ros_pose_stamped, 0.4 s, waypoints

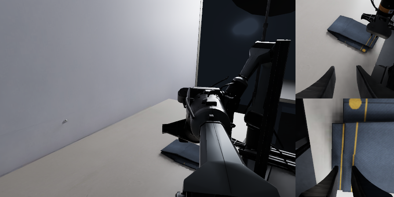R 87 -136 35, 0 -2 -100, 100 -2 0, 17. L 95 136 233, 38 -66 -64, -87 -50 0, 30. Camera -127 648 513, 56 -77 -30, -81 -59 0
right_pose: {position: {x: 0.0875, y: -0.1358, z: 0.0353}, orientation: {x: 0.716, y: 0.699, z: -0.006, w: 0.005}}
right_gripper: {position: 0.0175}
left_pose: {position: {x: 0.0950, y: 0.1365, z: 0.2327}, orientation: {x: 0.785, y: -0.454, z: 0.366, w: 0.210}}
left_gripper: {position: 0.0295}

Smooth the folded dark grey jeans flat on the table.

right_pose: {position: {x: 0.0870, y: -0.1368, z: 0.0335}, orientation: {x: 0.716, y: 0.699, z: -0.007, w: 0.005}}
right_gripper: {position: 0.0306}
left_pose: {position: {x: 0.0950, y: 0.1365, z: 0.2327}, orientation: {x: 0.785, y: -0.454, z: 0.366, w: 0.209}}
left_gripper: {position: 0.0305}
